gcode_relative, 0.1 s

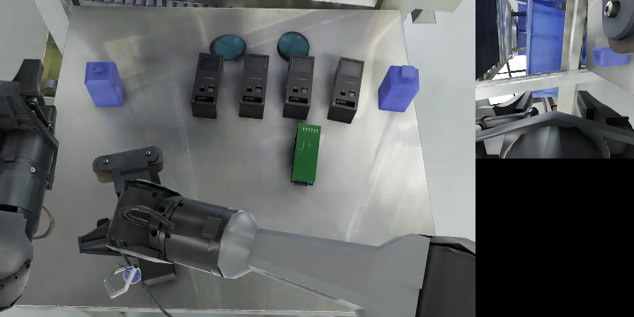R 174 125 68, 21 13 -97, -25 97 7, 62. L 301 247 209, 97 7 -23, -23 6 -97, 57. Camera -4 20 712, 41 -1 -91, 1 -100 2

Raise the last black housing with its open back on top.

T1 G91 G1 X0.3 Y-0.6 Z-1.1 A-0.1 B0.0 C0.0 S62.7
T2 G91 G1 X0.0 Y0.6 Z0.6 A0.0 B0.0 C0.0 S58.5
